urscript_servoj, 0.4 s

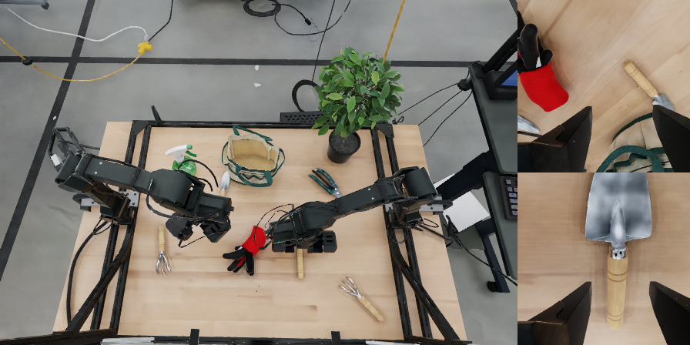R joints 13 110 75 -53 -11 103, -113 -126 46, -20 -2 -98, 0 -100 2, 40. L joints -12 95 91 -81 -10 123, -40 151 195, 15 -13 -98, 71 70 2, 42. Camera -291 4 1015, 42 1 -91, 1 -100 0
servoj([0.2282, 1.9186, 1.3030, -0.9259, -0.1984, 1.7961]) # right
rq_move(128) # right
servoj([-0.2159, 1.6565, 1.5812, -1.4112, -0.1698, 2.1447]) # left
rq_move(120) # left

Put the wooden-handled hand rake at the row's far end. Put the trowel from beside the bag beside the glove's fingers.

servoj([0.2238, 1.9080, 1.3173, -0.9510, -0.1984, 1.7907]) # right
rq_move(127) # right
